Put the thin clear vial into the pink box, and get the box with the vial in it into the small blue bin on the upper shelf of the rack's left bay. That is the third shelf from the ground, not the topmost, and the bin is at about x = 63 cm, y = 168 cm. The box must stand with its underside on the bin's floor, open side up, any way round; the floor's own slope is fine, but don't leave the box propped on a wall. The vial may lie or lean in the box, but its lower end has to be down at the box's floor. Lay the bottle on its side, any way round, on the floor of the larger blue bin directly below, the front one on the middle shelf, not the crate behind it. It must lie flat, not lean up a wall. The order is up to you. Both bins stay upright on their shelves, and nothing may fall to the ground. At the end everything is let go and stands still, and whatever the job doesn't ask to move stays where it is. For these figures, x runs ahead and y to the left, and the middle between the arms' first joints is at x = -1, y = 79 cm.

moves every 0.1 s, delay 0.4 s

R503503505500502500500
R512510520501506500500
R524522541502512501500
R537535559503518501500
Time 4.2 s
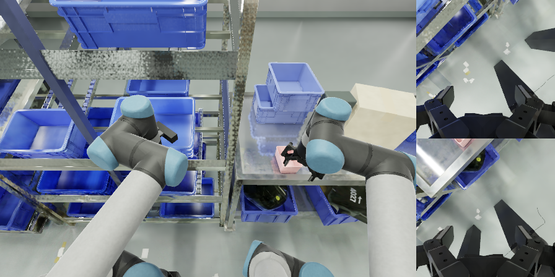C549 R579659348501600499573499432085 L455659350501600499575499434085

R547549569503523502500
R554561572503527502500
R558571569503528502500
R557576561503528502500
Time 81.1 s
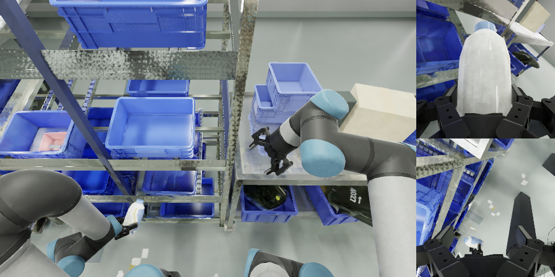C549 R540641349463592512546529416085 L417736334578537551563449441068

hold
hold
hold
L495502503
L481506512500498503490
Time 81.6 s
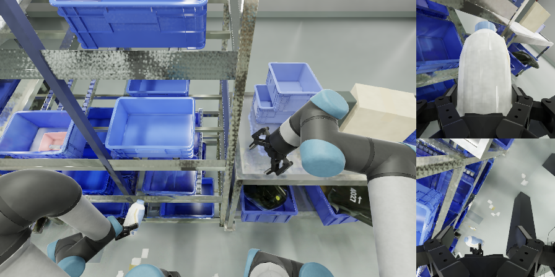C549 R540641349463592512546529416085 L418737334578537551563448442068

L461513526500496506490
L440520539501493509490
L422527549501490511490
L406531555502487512490
L395533557502485513490
L386533556503483514490
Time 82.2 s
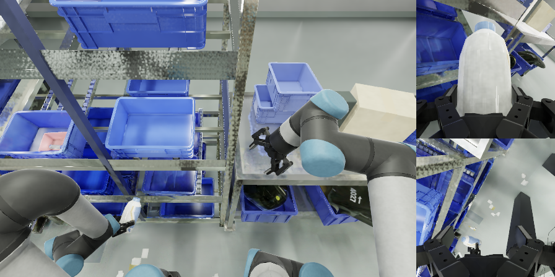C549 R540641349463592512546529416085 L406740342573541554568452444068

L384532552504481515490
L384531545506480514490
L388528537508479513490
L396523528509480512490
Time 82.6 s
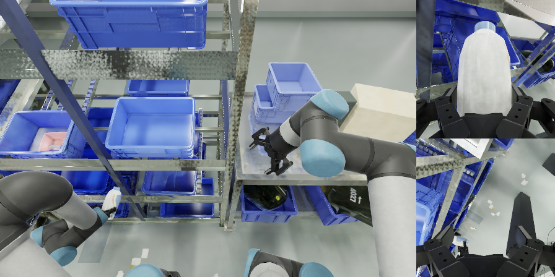C549 R540641349463592512546529416085 L371752362555549567583466457068

L407519520510480510490
L420515512510482509490
L433512506510484507490
L449509501509487506490
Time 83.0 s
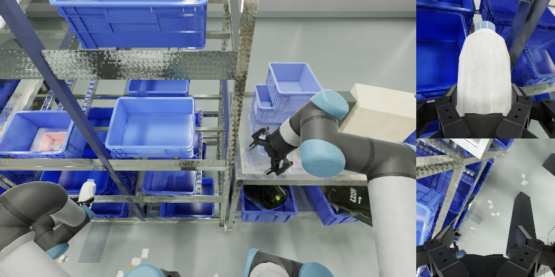C549 R540641349463592512546529416085 L330762377527549583596484478068

L463506499507491505490
L478503499504494503490
L489501500502497502490
L496500500
